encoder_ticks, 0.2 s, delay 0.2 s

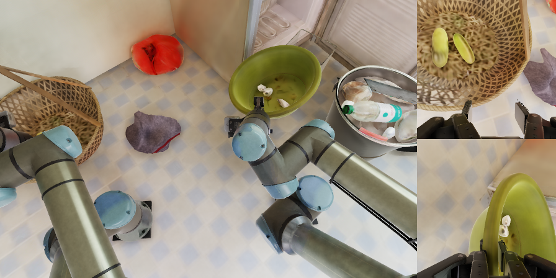R joints 126 -132 142 -131 -130 124, 259 -174 295, 69 -30 -66, 69 -2 73, 17. L joints 117 -138 130 -100 -100 -173, 182 497 293, 34 -3 -94, 31 -94 14, 59. Camera -184 16 991, 46 -2 -89, -8 -100 -2
3479,549,3664,563,564,3455,17,3378,481,3529,909,906,76,59

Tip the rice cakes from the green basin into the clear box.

3203,691,3458,693,563,3189,0,3378,481,3529,909,906,76,59
